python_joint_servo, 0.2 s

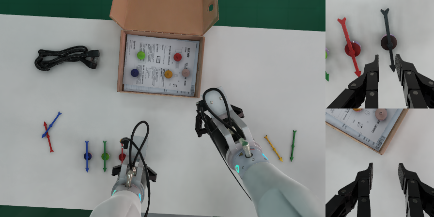R joints -58 71 72 76 -91 -58 124, 545 -77 107, 34 16 -93, 43 -90 0, 36. L joints 54 -81 -54 -82 70 60 -146, 359 115 42, -2 1 -100, -14 -99 -1, 23. Camera 589 40 835, -7 0 -100, 2 -100 0
right.servo_j([-1.014, 1.247, 1.251, 1.318, -1.590, -1.009, 2.171])
right.gripper.move(0.036)
left.servo_j([0.935, -1.422, -0.941, -1.439, 1.223, 1.052, -2.542])
left.gripper.move(0.023)

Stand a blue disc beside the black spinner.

left.servo_j([0.919, -1.343, -0.983, -1.422, 1.233, 1.123, -2.136])
left.gripper.move(0.024)
